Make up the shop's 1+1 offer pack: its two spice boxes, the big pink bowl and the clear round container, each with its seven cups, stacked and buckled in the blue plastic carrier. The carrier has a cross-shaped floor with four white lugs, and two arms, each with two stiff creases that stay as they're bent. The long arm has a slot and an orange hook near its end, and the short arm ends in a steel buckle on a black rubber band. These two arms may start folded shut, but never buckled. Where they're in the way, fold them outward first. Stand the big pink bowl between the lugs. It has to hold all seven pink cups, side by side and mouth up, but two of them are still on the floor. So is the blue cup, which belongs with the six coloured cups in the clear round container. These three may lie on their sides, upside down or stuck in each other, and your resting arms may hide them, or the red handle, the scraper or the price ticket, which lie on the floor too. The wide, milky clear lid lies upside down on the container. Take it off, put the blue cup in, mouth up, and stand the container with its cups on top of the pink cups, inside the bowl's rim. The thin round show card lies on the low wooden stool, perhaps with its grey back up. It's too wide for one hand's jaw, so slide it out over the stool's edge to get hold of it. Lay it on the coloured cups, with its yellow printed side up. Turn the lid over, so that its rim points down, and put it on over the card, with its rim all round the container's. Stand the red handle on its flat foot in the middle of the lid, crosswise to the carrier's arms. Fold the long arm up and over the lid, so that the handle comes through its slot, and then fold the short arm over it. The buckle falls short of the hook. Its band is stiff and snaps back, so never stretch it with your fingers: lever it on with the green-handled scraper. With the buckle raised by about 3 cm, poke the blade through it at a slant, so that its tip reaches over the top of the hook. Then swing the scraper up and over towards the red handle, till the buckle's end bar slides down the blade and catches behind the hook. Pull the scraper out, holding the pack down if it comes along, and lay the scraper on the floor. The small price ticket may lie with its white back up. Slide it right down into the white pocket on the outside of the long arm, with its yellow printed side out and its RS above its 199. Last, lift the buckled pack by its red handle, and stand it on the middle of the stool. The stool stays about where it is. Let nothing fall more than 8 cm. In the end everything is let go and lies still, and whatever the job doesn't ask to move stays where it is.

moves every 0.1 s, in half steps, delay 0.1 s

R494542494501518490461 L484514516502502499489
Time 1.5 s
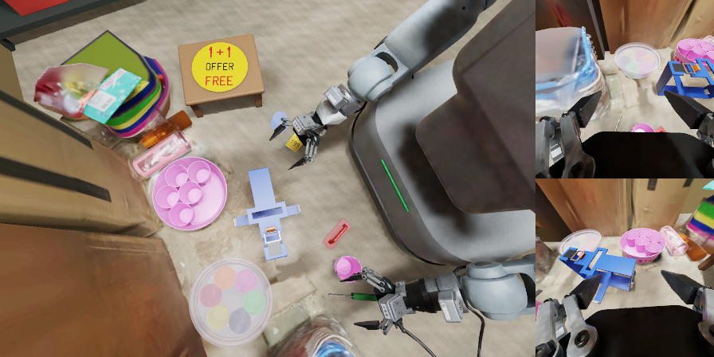C579 R506679302432558456448503585102e627603382 L549677205422559477471499596102e690602240

R487584489502536478462 L467526532502502499489
R486600476501542472460e482578410 L446542551504502500473
R482598476501542474467e467576413 L433556565506504499478e448562476
R490556478499522487479 L424560570506506499471e439566468
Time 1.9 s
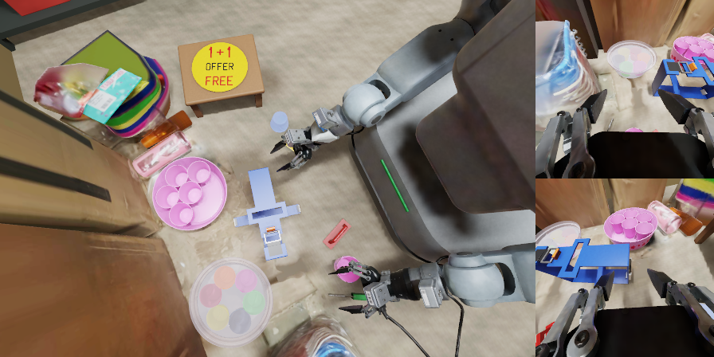C579 R504695301432569475472507596055e627613370 L541683212422560479472497596080e684608241

R498516485498506497490 L424562572503508498481
Re472502536 L425562571503506498478
Re463502548 L425562571506506499486e427556488
R498500497 L443548555505504497487e441542473
